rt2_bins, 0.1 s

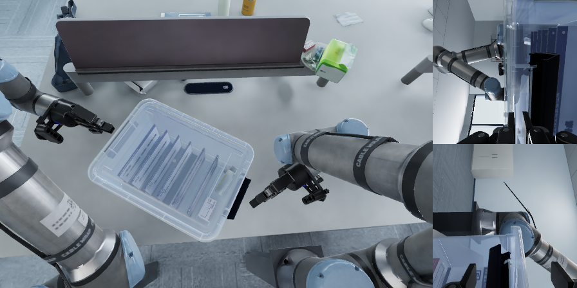R 202 -166 155, -49 87 -1, 0 0 100, 79. L 445 242 170, -40 -91 0, 0 0 -100, 11. Camera 107 -30 757, 41 -7 -91, -7 -100 4

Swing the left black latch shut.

0 128 128 128 128 128 128 23 126 125 128 128 128 128 255
